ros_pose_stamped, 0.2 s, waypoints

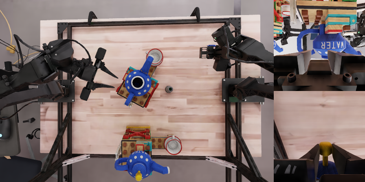R 193 -330 51, 20 6 -98, -2 100 6, 20. L 33 123 299, -35 -88 -31, 93 -37 2, 32. Camera -2 8 850, 0 5 -100, 0 -100 -5
right_pose: {position: {x: 0.1931, y: -0.3302, z: 0.0513}, orientation: {x: -0.008, y: 0.994, z: 0.030, w: 0.103}}
right_gripper: {position: 0.0198}
left_pose: {position: {x: 0.0335, y: 0.1227, z: 0.2987}, orientation: {x: 0.673, y: 0.447, z: -0.484, w: 0.336}}
left_gripper: {position: 0.0322}

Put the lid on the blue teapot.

right_pose: {position: {x: 0.1933, y: -0.2802, z: 0.0913}, orientation: {x: 0.102, y: 0.967, z: 0.150, w: 0.181}}
right_gripper: {position: 0.0047}
left_pose: {position: {x: 0.0035, y: 0.1328, z: 0.2987}, orientation: {x: 0.613, y: 0.415, z: -0.558, w: 0.375}}
left_gripper: {position: 0.0330}
